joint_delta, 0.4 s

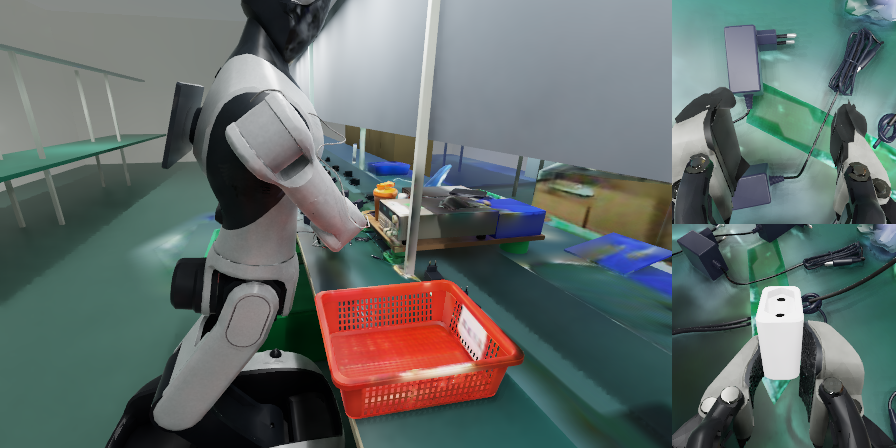R joints -45 -110 -8 -50 -37 3 -4, 249 396 78, 20 94 -26, 95 -25 -17, 22. L joints 136 -58 -134 -110 32 -2 -36, 254 594 106, 66 21 -72, 36 -93 6, 54. Camera -16 -842 520, 21 92 -33, 98 -22 0

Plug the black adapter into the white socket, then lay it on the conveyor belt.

R604474327524269591448478 L436506535563553536526497
